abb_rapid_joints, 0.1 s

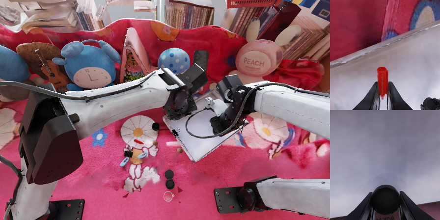R joints 10 86 48 -51 0 -11, 231 -269 30, 1 0 -100, 36 -93 1, 31. L joints -55 132 113 -49 1 -69, 301 -135 56, 20 -31 -93, 19 -92 34, 12. Camera 35 -26 547, 50 -7 -86, -7 -100 4
T_ROB_R: MoveAbsJ [10.2,85.8,47.8,-51.2,0.4,-10.6], vmax, fine, tool0;
T_ROB_R: g_MoveTo 31.2;
T_ROB_L: MoveAbsJ [-55.4,132.2,112.7,-49.0,0.6,-68.6], vmax, fine, tool0;
T_ROB_L: g_MoveTo 12.0;

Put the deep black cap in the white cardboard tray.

T_ROB_R: MoveAbsJ [10.2,86.0,46.1,-50.3,0.2,-10.6], vmax, fine, tool0;
T_ROB_R: g_MoveTo 44.8;
T_ROB_L: MoveAbsJ [-55.9,134.4,110.7,-48.4,0.5,-68.5], vmax, fine, tool0;
T_ROB_L: g_MoveTo 23.8;
